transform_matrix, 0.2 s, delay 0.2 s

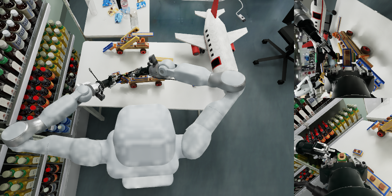R 487 83 209, 17 84 -52, 72 -47 -51, 31. L 487 124 179, 54 -66 -52, -35 39 -85, 31. Camera -27 -25 1216, 32 -1 -95, -6 -100 -1
right matrix: 0.671 0.722 0.169 0.487 0.289 -0.465 0.837 0.083 0.682 -0.513 -0.521 0.209; gripper: 0.031
left matrix: -0.764 -0.347 0.544 0.487 -0.645 0.387 -0.659 0.124 0.018 -0.854 -0.520 0.179; gripper: 0.031

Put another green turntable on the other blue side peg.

right matrix: 0.673 0.720 0.168 0.485 0.291 -0.467 0.835 0.084 0.680 -0.513 -0.524 0.204; gripper: 0.000
left matrix: -0.763 -0.347 0.545 0.487 -0.646 0.386 -0.658 0.124 0.018 -0.855 -0.519 0.179; gripper: 0.000
